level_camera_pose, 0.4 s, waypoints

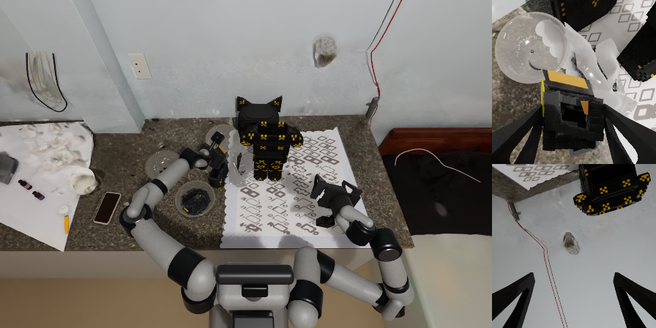R 259 715 399, -1 36 93, -96 -27 9, 89. L -125 991 681, 34 76 55, 81 6 -58, 65. Camera 1140, 0 84 54, 100 0 0
R565679350499536593404473509089 L469748420534576555581506442065

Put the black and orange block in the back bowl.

R565679350499536593404473509090 L469755453531569566590500457025
